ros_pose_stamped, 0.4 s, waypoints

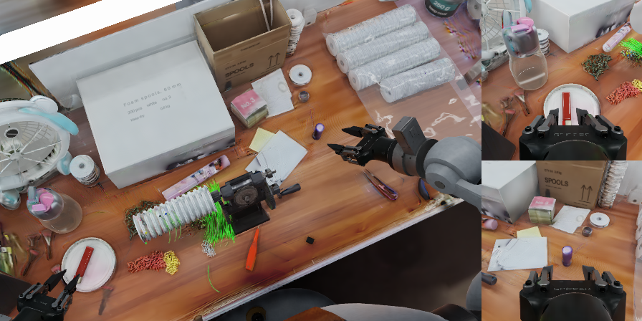R 398 -305 74, 65 27 -71, 38 -93 0, 49. L 352 346 58, 54 -45 -71, -64 -77 0, 30. Camera 118 60 1018, 32 -14 -94, -40 -92 0
right_pose: {position: {x: 0.3978, y: -0.3046, z: 0.0735}, orientation: {x: -0.907, y: -0.178, z: -0.374, w: 0.073}}
right_gripper: {position: 0.0491}
left_pose: {position: {x: 0.3522, y: 0.3456, z: 0.0579}, orientation: {x: 0.869, y: -0.317, z: 0.358, w: 0.130}}
left_gripper: {position: 0.0299}

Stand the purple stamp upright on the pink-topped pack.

right_pose: {position: {x: 0.3973, y: -0.3037, z: 0.0736}, orientation: {x: -0.908, y: -0.176, z: -0.374, w: 0.075}}
right_gripper: {position: 0.0504}
left_pose: {position: {x: 0.3489, y: 0.3474, z: 0.0676}, orientation: {x: 0.869, y: -0.316, z: 0.357, w: 0.130}}
left_gripper: {position: 0.0304}
